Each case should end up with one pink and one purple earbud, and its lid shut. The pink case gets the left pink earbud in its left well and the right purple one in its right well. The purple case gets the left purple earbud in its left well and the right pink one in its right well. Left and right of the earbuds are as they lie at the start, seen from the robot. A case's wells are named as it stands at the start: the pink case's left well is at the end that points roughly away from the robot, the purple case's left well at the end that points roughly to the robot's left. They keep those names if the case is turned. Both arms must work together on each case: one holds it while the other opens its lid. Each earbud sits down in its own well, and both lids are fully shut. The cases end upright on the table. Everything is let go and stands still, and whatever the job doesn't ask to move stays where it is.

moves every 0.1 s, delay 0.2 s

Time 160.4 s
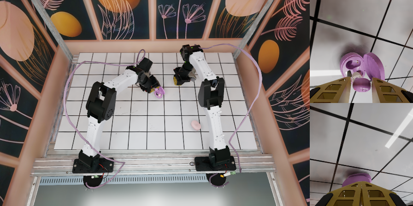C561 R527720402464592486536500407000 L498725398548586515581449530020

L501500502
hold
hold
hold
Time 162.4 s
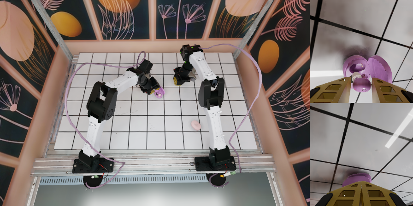C561 R527720402464592486536500407000 L498728398548586516581449530020

L500505502
L500503502
L500503502
L500502501
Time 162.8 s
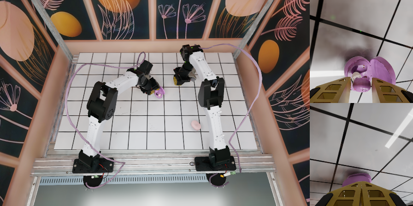C561 R527720402464592486536500407000 L498729398548586516581449530020

L500502501
L500502501
L500502501
hold
hold
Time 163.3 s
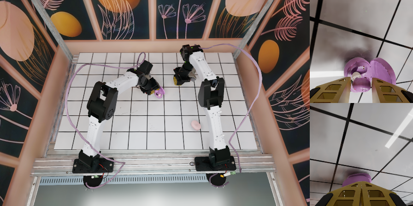C561 R527720402464592486536500407000 L498729398548586516581449529020

hold
hold
L500499500500500500514
L500499500500500500507
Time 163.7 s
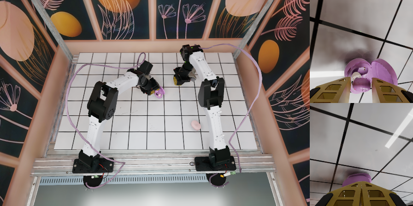C561 R527720402464592486536500407000 L498730398548586516581449530020

hold
hold
hold
hold
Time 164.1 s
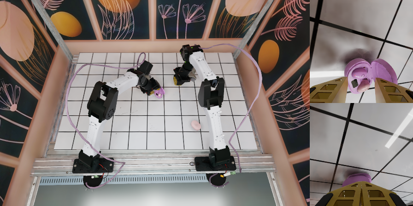C561 R527720402464592486536500407000 L498730398548586516581449530027

hold
L498495500
L497490499
L494482498
L492474497
L489461495
L488448495
L491447499503501498500
L494450503505501497500
